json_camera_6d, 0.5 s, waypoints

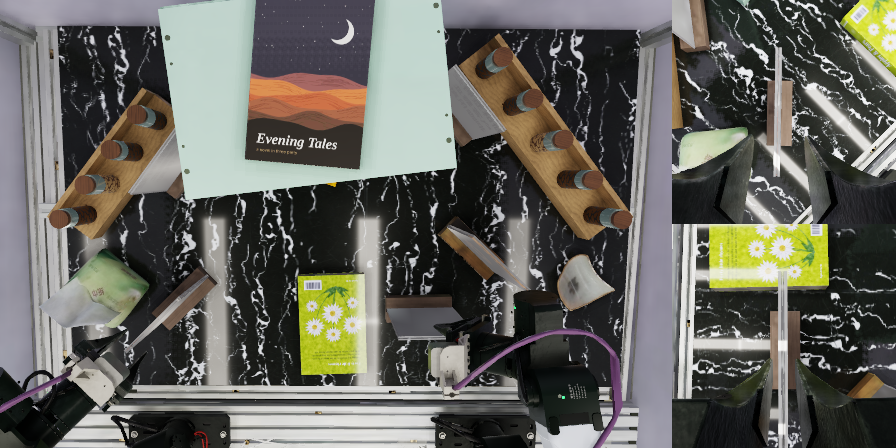R 170 183 850, -77 -4 64, -2 -100 -9, 18. L -315 187 792, 54 -58 60, 70 71 5, 42. Camera 1006, 1 10 -100
{"right": {"position": [0.170, 0.183, 0.850], "rotation": [-0.638, 0.079, -0.766, -0.018, -0.996, -0.087], "gripper": 0.018}, "left": {"position": [-0.315, 0.187, 0.792], "rotation": [0.457, -0.398, -0.795, 0.704, 0.708, 0.051], "gripper": 0.042}}

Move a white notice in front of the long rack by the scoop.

{"right": {"position": [0.168, 0.183, 0.851], "rotation": [-0.638, 0.078, -0.766, -0.021, -0.996, -0.084], "gripper": 0.000}, "left": {"position": [-0.315, 0.187, 0.792], "rotation": [0.458, -0.398, -0.795, 0.704, 0.708, 0.051], "gripper": 0.042}}
